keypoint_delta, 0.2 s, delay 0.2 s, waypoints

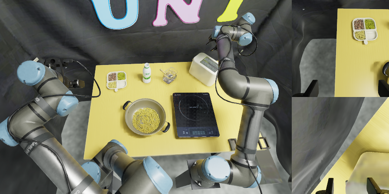R 483 881 975, -43 89 18, 54 41 -73, 53. L -355 671 464, -1 88 47, 100 -2 7, 88. Camera 1086, 0 86 52, 100 0 0

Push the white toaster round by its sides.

R499526498528521463471477540
